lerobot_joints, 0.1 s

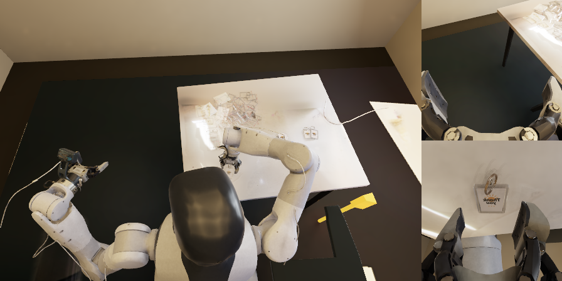R joints 28 -66 -48 -94 75 52 49, 372 -129 36, -21 6 -98, -23 -97 -1, 65. L joints 102 -57 -152 -121 1 -29 -81, 355 447 291, 88 -37 -29, -38 -92 5, 126. Camera -83 -21 1206, 47 -2 -88, -5 -100 -1
{"right_j1.pos": 28.4, "right_j2.pos": -66.4, "right_j3.pos": -47.8, "right_j4.pos": -93.8, "right_j5.pos": 75.3, "right_j6.pos": 51.8, "right_j7.pos": 48.5, "right_grip.pos": 51, "left_j1.pos": 101.5, "left_j2.pos": -56.9, "left_j3.pos": -151.6, "left_j4.pos": -120.8, "left_j5.pos": 0.9, "left_j6.pos": -29.3, "left_j7.pos": -81.3, "left_grip.pos": 100}

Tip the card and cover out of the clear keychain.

{"right_j1.pos": 30.3, "right_j2.pos": -69.3, "right_j3.pos": -51.8, "right_j4.pos": -94.1, "right_j5.pos": 80.1, "right_j6.pos": 48.4, "right_j7.pos": 46.5, "right_grip.pos": 51, "left_j1.pos": 101.5, "left_j2.pos": -56.9, "left_j3.pos": -151.6, "left_j4.pos": -120.8, "left_j5.pos": 0.9, "left_j6.pos": -29.3, "left_j7.pos": -81.3, "left_grip.pos": 100}
